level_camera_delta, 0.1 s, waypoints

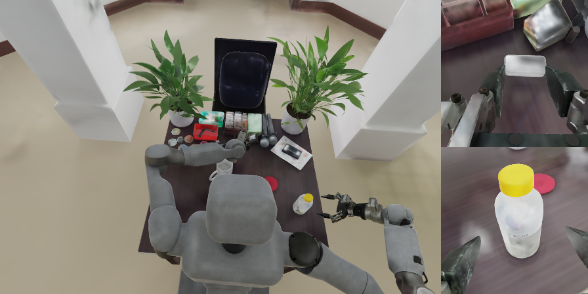R 485 1107 378, -75 57 34, 42 0 91, 88. L 157 1186 774, 25 75 62, 91 4 -41, 40. Camera 1245, 1 85 53, 100 -1 0

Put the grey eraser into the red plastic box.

R500500500500500500501 L409477530494482510487
